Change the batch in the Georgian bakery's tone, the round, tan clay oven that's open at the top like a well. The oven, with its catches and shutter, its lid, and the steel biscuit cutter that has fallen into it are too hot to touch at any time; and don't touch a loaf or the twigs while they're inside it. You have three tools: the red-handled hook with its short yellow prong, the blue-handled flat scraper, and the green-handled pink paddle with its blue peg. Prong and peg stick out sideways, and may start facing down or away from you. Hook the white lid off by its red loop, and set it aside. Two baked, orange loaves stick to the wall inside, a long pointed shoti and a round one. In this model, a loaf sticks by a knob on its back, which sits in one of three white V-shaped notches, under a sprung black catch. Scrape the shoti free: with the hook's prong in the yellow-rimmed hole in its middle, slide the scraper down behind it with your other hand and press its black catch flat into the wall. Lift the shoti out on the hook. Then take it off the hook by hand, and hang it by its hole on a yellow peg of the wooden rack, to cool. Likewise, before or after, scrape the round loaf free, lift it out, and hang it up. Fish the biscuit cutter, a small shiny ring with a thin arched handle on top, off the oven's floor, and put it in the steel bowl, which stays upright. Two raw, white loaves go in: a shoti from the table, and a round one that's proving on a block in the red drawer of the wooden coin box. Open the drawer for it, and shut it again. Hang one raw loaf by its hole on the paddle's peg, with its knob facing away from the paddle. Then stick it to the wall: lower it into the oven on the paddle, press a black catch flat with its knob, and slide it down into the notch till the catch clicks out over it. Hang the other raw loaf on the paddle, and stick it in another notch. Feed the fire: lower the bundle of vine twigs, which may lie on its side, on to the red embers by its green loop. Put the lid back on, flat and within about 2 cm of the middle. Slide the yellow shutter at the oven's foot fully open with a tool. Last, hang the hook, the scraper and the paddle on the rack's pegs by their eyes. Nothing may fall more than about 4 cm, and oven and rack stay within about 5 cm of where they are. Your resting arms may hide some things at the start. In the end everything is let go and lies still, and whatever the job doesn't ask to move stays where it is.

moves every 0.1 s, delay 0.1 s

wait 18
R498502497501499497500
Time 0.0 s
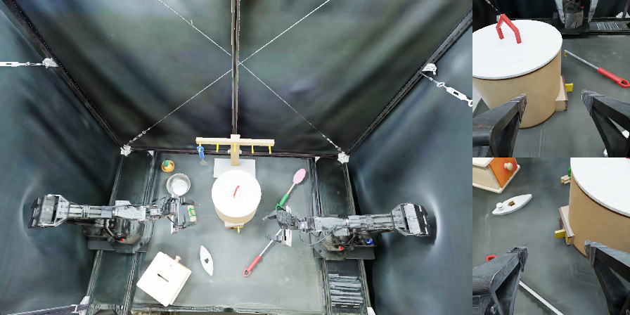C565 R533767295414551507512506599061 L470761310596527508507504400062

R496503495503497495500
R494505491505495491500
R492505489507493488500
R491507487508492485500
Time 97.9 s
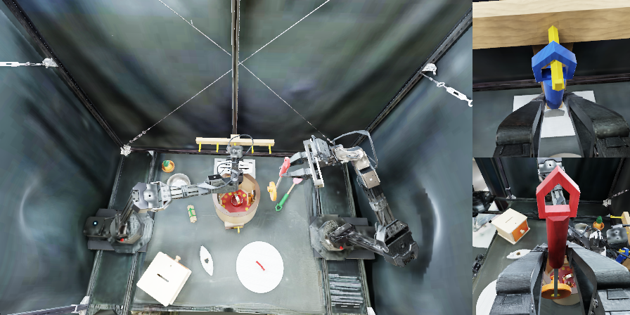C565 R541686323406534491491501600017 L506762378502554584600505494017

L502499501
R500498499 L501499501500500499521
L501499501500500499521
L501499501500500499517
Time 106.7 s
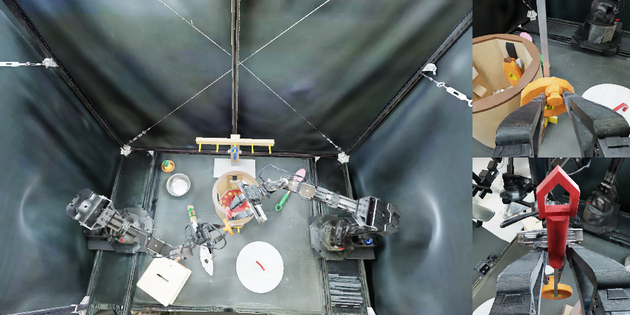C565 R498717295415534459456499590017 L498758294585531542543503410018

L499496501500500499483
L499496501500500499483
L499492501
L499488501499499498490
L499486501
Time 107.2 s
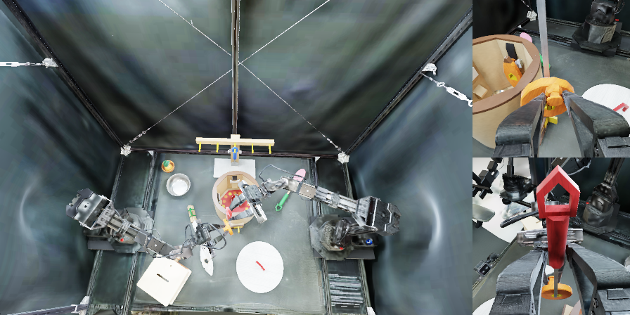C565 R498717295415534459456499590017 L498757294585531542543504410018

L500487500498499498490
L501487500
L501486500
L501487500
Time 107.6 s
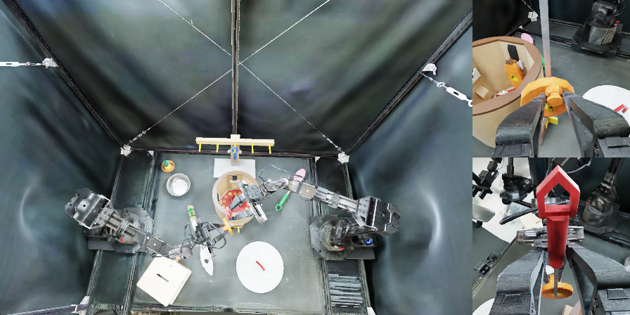C565 R498717295415534459456499590017 L498755294585531543544504410018

L500490500
L500494500
L500497500500501499490
L500497500
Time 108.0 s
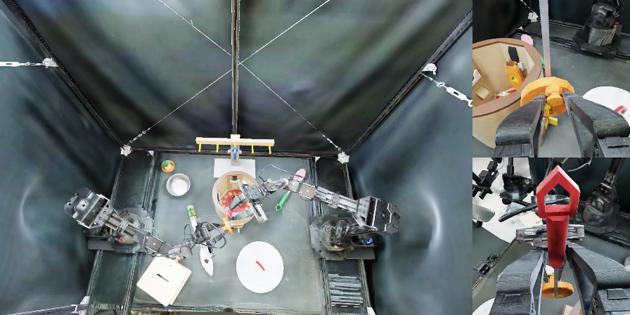C565 R498717295415534459456499590017 L498754294585531542544503410018

L499497500
L499498501
L499498501
L499498501
L499497501
L499498501
L499497501
L498498501
L499499501
L498498501
L499497501
L498498501
L495501499
L492502496499499500490
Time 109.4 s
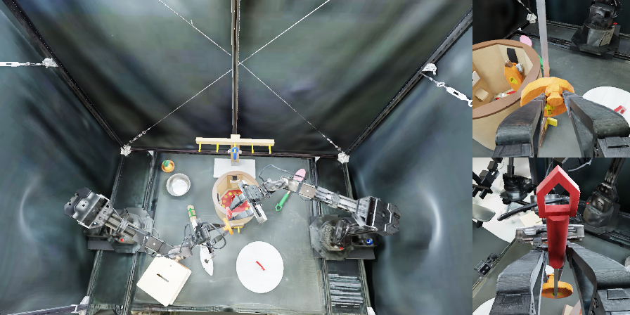C565 R498717295415534459456499590017 L498755294585530542543504410018

L489501495
L488500492
L488498492
L488499493
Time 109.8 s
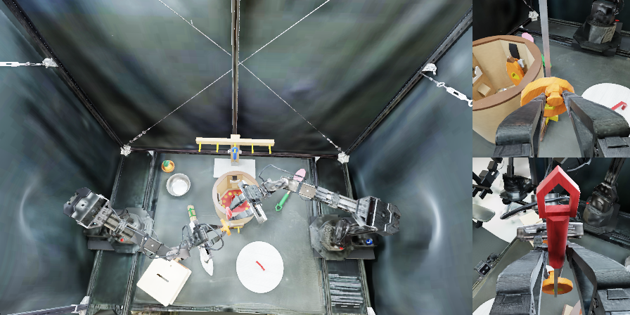C565 R498717295415534459456499590017 L495755293585531543544504410018

L487499491
L487499491500501500490
L482501488
L477501485
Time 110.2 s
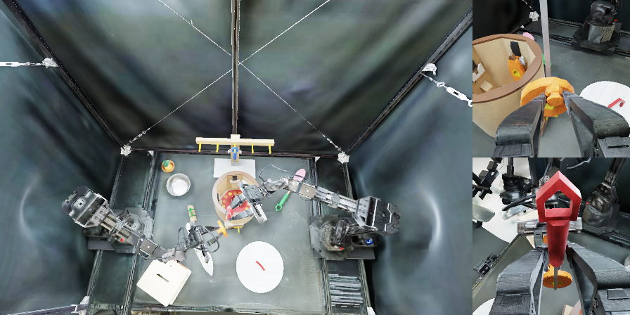C565 R498717295415534459456499590017 L491755291585530543544504410018

L471502490499499500490
L469500496
L471497511499495500490
L473495525499492500490
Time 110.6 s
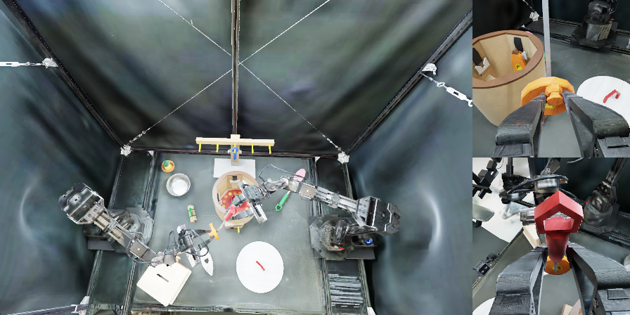C565 R498717295415534459456499590018 L482753289585529544545503411017

L482490534498488499490
R500500496 L490484540498486498490
R500501495 L496482539499486498490
R500501493 L497478544499481497490
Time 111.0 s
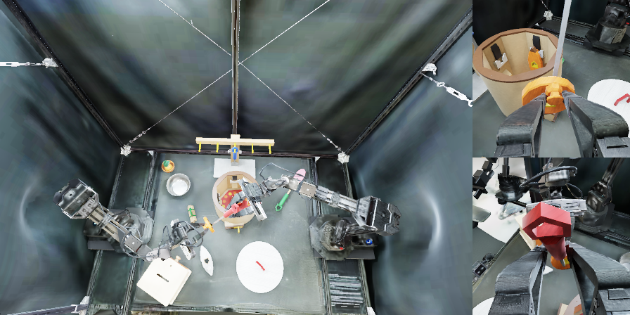C565 R498717297414533461458498591019 L478751297580530551554501416017

R500502492 L497475548499477496490
R500502491498498498490 L497480539500482497490
R500506490497498497490 L494480540500480496490
R500508489497498497490 L492478544499477495490
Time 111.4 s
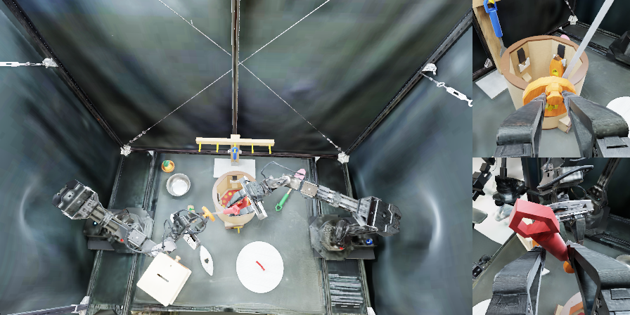C565 R498715298413532462459495591021 L478746306571530564567498426017

R500509489497498497490 L491477552499475494490
R500511488496497496490 L490477557499476495490
R500510486496496496478 L491479554500478495490
R500511485496496496476 L489479554501479496490
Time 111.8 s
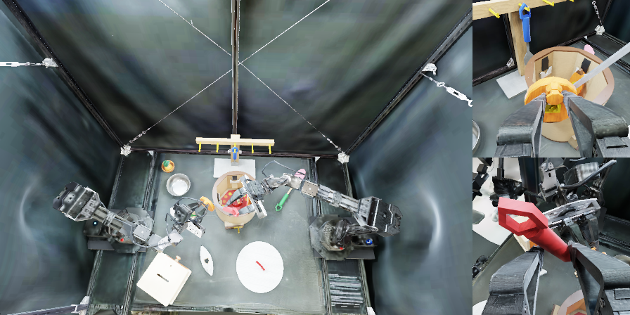C565 R498714300412532464460494592026 L477742319557530576581493442016

R500511483496496496475 L488478555500479496490
R500510483496496496474 L486478557500478497490
R500511480495495495474 L484476559500477497490
R500510476494494495490 L481474562501476497490
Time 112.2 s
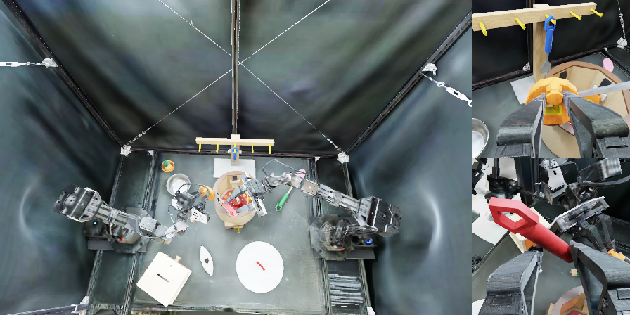C565 R498715302412532466462492592029 L477738330545532583589489456016

R500510475494494495472 L479475561501476497490
R501509474494494495471 L476476563501476497490
R501509474494494495470 L474475565501475497490
R500509472493494495490 L472475566501475497490
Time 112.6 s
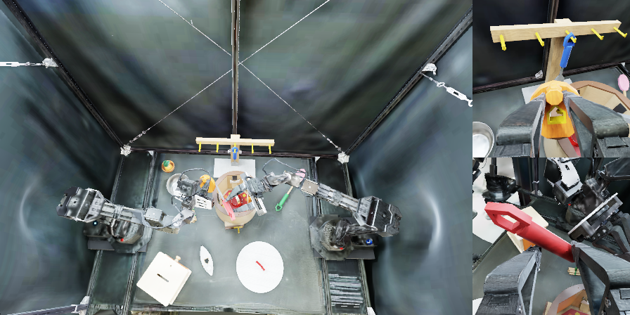C565 R498715304411533467463491592031 L477734340533534588594486469017

R501510469492493495490 L469478565502475498490
R501510466491492495490 L466479566502475498490
R500510462491492495490 L465490564503478499490
R500509459490491495490 L463498561503480500490
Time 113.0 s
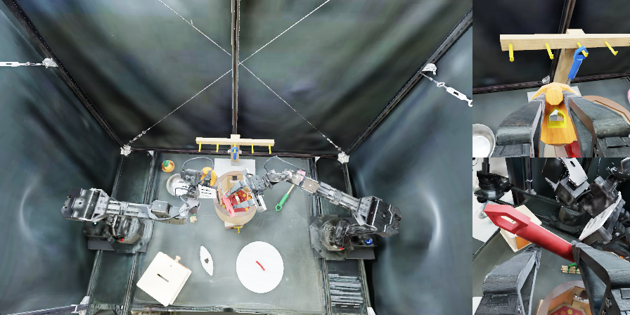C565 R498715308410533471466489593032 L478732347526536590596486478017

R501509455490490494490 L462502559504482501490
R501507453490489495490 L461502556504482501490
R501506451490489495490 L461502557504482502490
R502504449489489496490 L460503557504482502490
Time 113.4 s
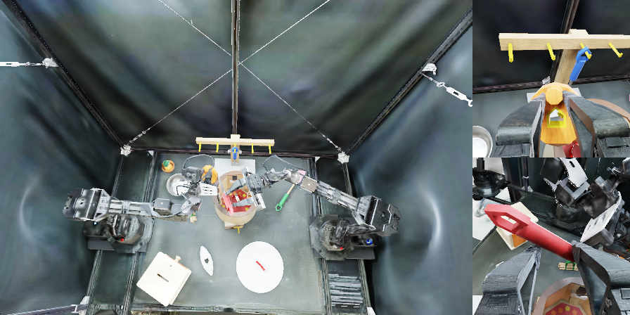C565 R497717309410534472467489594032 L479734349526536589596484478017

R503503449489489496490 L460504558504481503490
R502500448490489497490 L459504559504481503490
R502499449490489497490 L458502559504481503490
R502498448490488498490 L456500558503481503490
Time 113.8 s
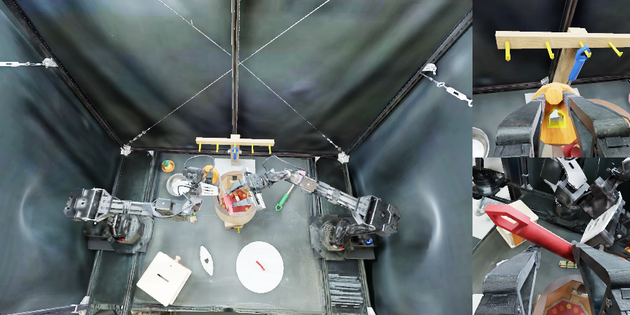C565 R498718310411535472467491594032 L480736349528535589596483477018

R502497447490488498490 L455499557503480503490
R502497448491488498490 L455499557503480503490
R501497448491488498490 L456499556503480503490
R502497448491488498490 L455499556503480503490
R502497448491488498490 L455499556503480503490
R502497448491488498490 L456498556503480503490
R502496448491488498490 L455499556502480503490
R502497448491488498490 L455499556502480503490
R502497448491488498490 L455499556502480503490
R502497448491488498490 L455499556503480504490
R502497448491488498490 L455498556503480503490
R500500500500500500490 L500500500500500500490
hold
R500500496 L498500503
R500500496 L497499504
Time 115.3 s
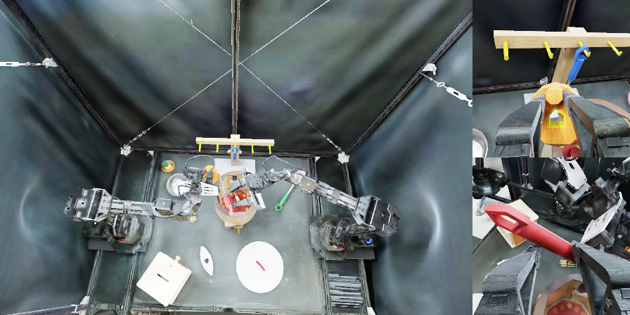C565 R498718310411535472467491594032 L480736349528535589596483476018

R500499496 L497499505
R499500496 L496498505
R499499496 L496499505
R499499496502498501490 L496499505
R499499496504497502490 L496498505
R500499496506497503490 L496498506
R499499496506497503490 L496498506
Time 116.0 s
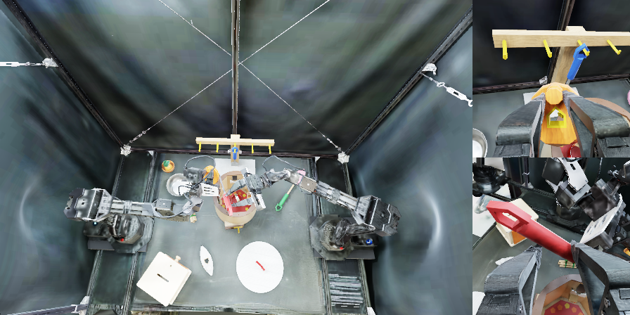C565 R498718309411535471465486593029 L480736349528535589596483476018

R499499496506497503472 L496499506
R499499496507497503473 L496499506
R499499496507497503474 L496498506
R499499495507496503476 L496499506
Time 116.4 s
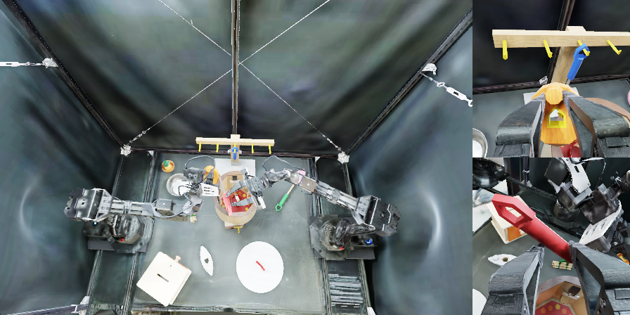C565 R498718309411535471462478590024 L480736349528535589596483476018

R500499496507496503477 L496498506
R500499496507497503478 L496498506
R500499496504498502479 L496498506
R500499496502498501480 L496498506
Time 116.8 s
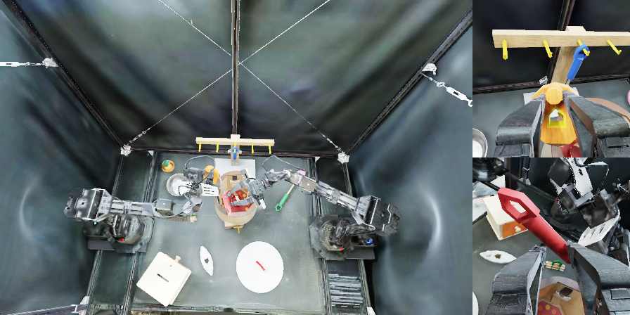C565 R498718309411535471460470587021 L480736349528535589596483476018

R500499496501499501480 L496498506
R500499496 L497498505
R500499496 L497499505
R500499496 L496499505
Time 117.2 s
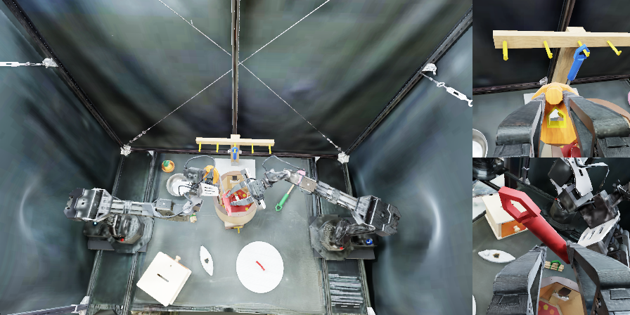C565 R498718310411535472461469587020 L480736349528535589596483476018

R500499495 L497500504
R500499495 L497499504
R500499495 L497499504
R500499495 L497499504
R500499495 L497500504
R500499495 L497499504
R500499496 L497500504
R500499495 L497500504
R500499496 L497500504
R500499495 L497500504
R500500493 L496501502
R500500490 L496502500
R499501488 L495503498
R499502485 L495505496
R499503483 L495506494
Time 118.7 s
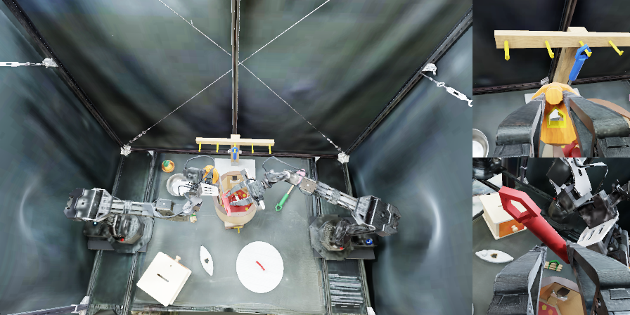C565 R497719309410535473462469587020 L479737349528535590596484477018

R499503482 L494506493
R498504481 L494507492
R498504482 L494507492
R498504481 L494507492
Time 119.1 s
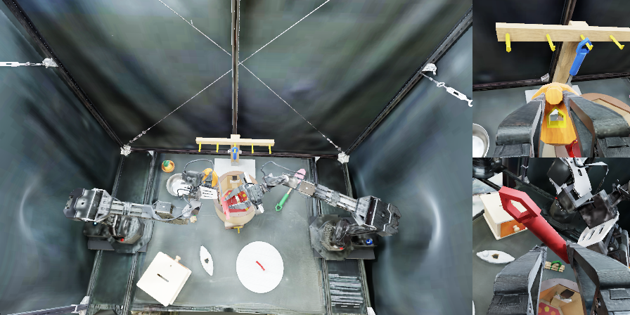C565 R496722307410535473462468587020 L478739347528535590596483477018

R498504481 L494507491
R498504482 L494507491
R499503482 L494506492
R499502484 L495505494
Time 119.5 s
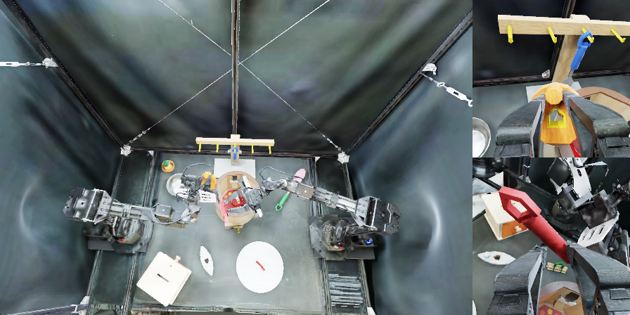C565 R495724304410535473462468587020 L477741344528535590596483477018

R500502484 L495504495
R500502484 L495505494
R500502484 L495505494
R500502485 L495505495
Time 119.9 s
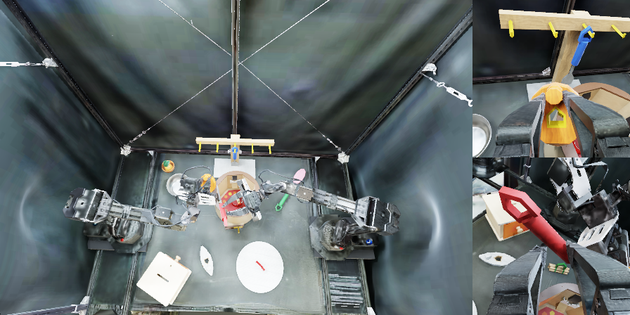C565 R494725302410535473462468587020 L477743342528535590596483477018

R500500486 L495504497
R501499488 L496503498
R501499489 L496502499
R501499490 L496501500
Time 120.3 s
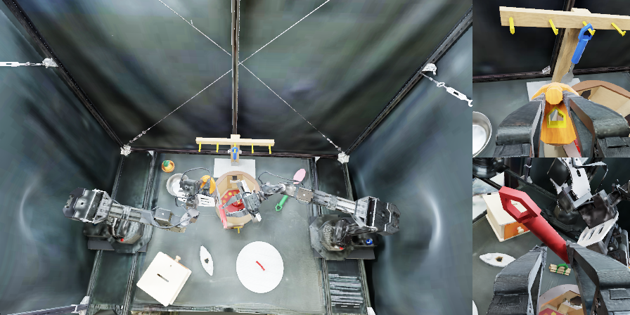C565 R494726301410535473462468587020 L476743341528535590596483477018

R501499490 L496501500
R501499490 L497502500
R501498489 L497502500
R501498490 L498502500
R501498490 L497502500
R501498490 L497502501
R501498491 L498502501
R501498491 L498501501
R501498491 L498502501
R501498491 L498501501
R501498491 L498502501
R501498491 L498502501
R501498491 L498502501
R501498491 L498501501
R501500489 L497504499
R501502488 L497505498
R500504486 L496507496
R499506486 L496508496
R499508485 L496510495
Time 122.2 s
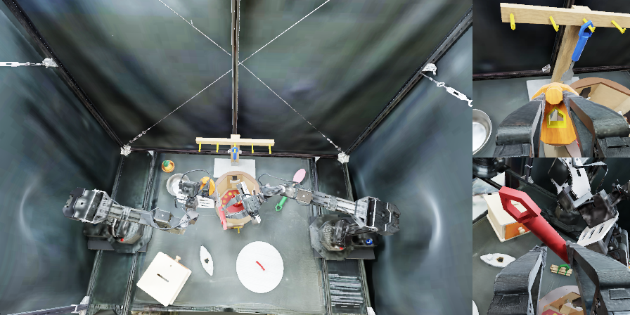C565 R494727300410535473462468587020 L476744339528535589596483477018

R499508484 L496511494
R499509483 L495513494
R499510483 L495514494
R498511483 L494514494
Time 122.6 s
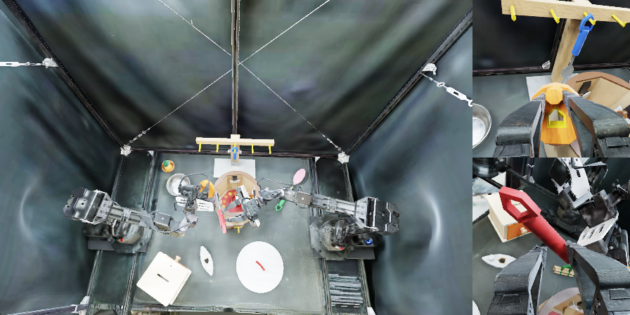C565 R493730297410535473462468587020 L475747337528535589596482477018

R498511484 L495514493
R498511484 L494515494
R498511484 L494514494
R498509486 L495511496
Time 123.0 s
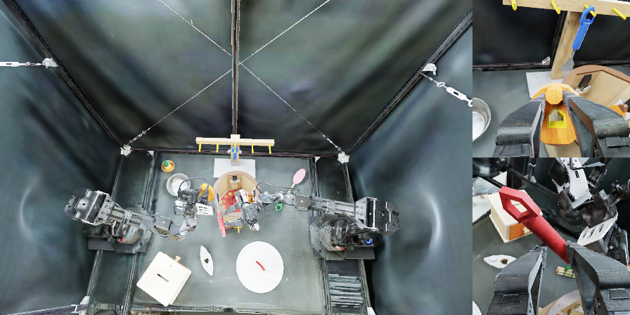C565 R492733294410534473462468587020 L474750334529534589595481477018

R498508487 L495511497
R498508487 L494512497
R499508487 L495511497
R499508487 L495510497
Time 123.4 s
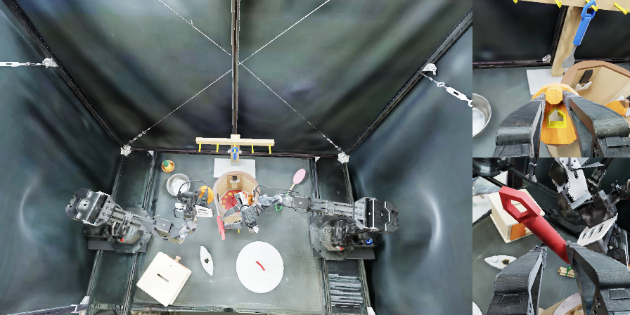C565 R492734293410534473462468587020 L474752333529534589595481477018

R499508487 L494511498
R499506488 L495509498
R499505490 L495507500
R500504490500497499490 L495506501
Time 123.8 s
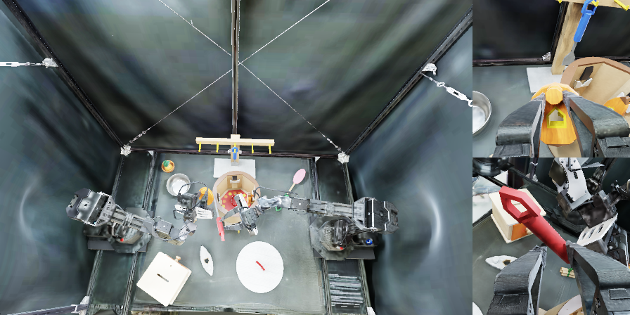C565 R492736292410534473462468587020 L474753332529534589595481476018

R500504491 L496506501
R500503491 L496506501
R500503491 L496506501
R500503491 L496506501
R500503491 L496506501
R500503491 L496506501
R500503491 L496506501
R500503491 L496506501
R500503491 L496506501
R500502491 L496505501
R500502492 L496505501
R500503492500498499506 L495506501500499502506
R499504492 L495506501
R499505491 L495507501
R499505492 L495508501
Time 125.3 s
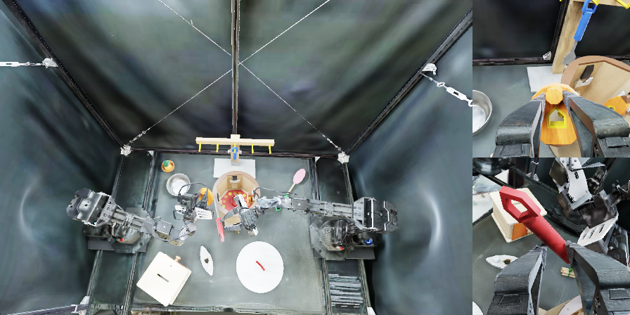C565 R491736292410535473462468587020 L473754332529534589595482476018

R499505492 L495508501
R500505492 L496508501
R500504492 L496507501
R500504492 L496506502
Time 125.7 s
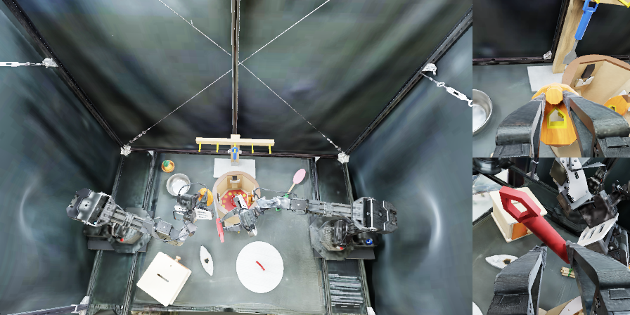C565 R491737292410535473462468587020 L473755331529534590595482476018

R500503492 L496506502
R500502492 L496506502
R500502493 L497506501
R500502493 L497506501
R500503493 L496505501
R500502493 L496505501
R500502493 L496505501
R500503493 L496505501
R500502493 L496505501
R500503493 L496505501
R500502493 L496505501
R500502493 L497504501
R500502493 L497502500
R500502493 L498501499
R500502493 L498500498
R500502494 L499500498
R500502494 L499500498
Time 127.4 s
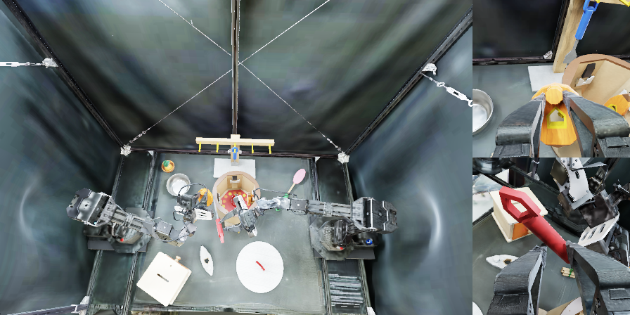C565 R491737291410535473461468586020 L473754331528534590596483477018

R500502494 L500499497
R500501495 L500499497
R500502497 L500499497
R500502498 L500500497
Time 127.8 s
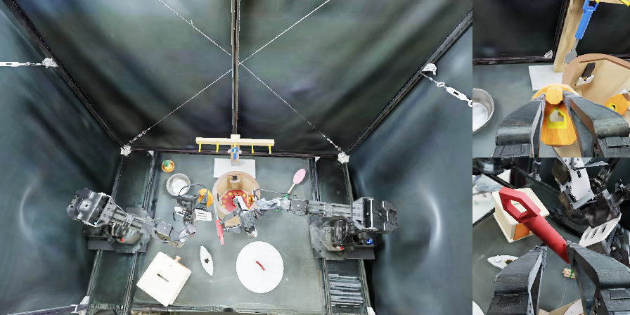C565 R491737290410535472461468586020 L473754330528535590596483477018

R500502498 L500500497
hold
R500502499
R500502500
